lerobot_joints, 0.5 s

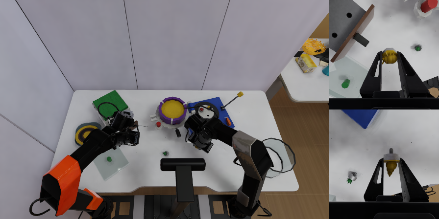R joints 40 107 -84 57 -4 75, 251 -130 68, 10 4 -99, -57 -82 -9, 24. L joints -34 83 -74 42 3 -19, 269 165 168, 46 -29 -84, -27 -95 18, 24. Camera -81 49 943, 53 -2 -85, -1 -100 2
{"right_j1.pos": 40.5, "right_j2.pos": 107.3, "right_j3.pos": -83.9, "right_j4.pos": 57.4, "right_j5.pos": -3.8, "right_j6.pos": 75.5, "right_grip.pos": 25, "left_j1.pos": -34.1, "left_j2.pos": 83.1, "left_j3.pos": -74.2, "left_j4.pos": 42.1, "left_j5.pos": 2.6, "left_j6.pos": -18.8, "left_grip.pos": 25}

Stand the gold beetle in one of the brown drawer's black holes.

{"right_j1.pos": 43.8, "right_j2.pos": 112.6, "right_j3.pos": -83.0, "right_j4.pos": 57.5, "right_j5.pos": -0.4, "right_j6.pos": 89.0, "right_grip.pos": 0, "left_j1.pos": -22.6, "left_j2.pos": 90.0, "left_j3.pos": -89.6, "left_j4.pos": 57.6, "left_j5.pos": 8.1, "left_j6.pos": -26.9, "left_grip.pos": 0}
